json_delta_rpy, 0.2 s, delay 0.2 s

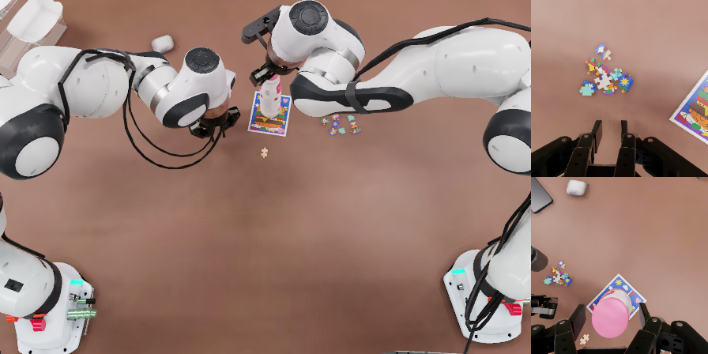R 490 -20 193, 27 19 -94, 57 -82 0, 70. L 398 125 45, -1 0 -100, 37 -93 -1, 24. Camera -187 17 1302, 34 -1 -94, -3 -100 0

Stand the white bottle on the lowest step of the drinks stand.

{"right": {"position": {"x": 0.3, "y": 0.4, "z": -0.1}}, "left": {"position": {"x": -0.5, "y": 0.0, "z": -0.7}}}
